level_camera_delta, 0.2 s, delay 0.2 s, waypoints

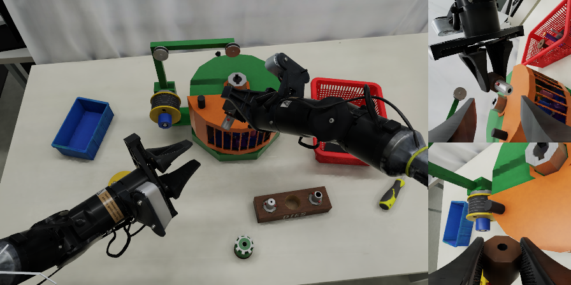R 32 488 363, -58 60 55, 72 69 0, 28. L -54 472 251, 76 8 64, 27 87 -42, 34. Camera 716, -2 86 51, 100 2 0

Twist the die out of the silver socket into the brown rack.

R482495456444498551489 L508496503502501499499
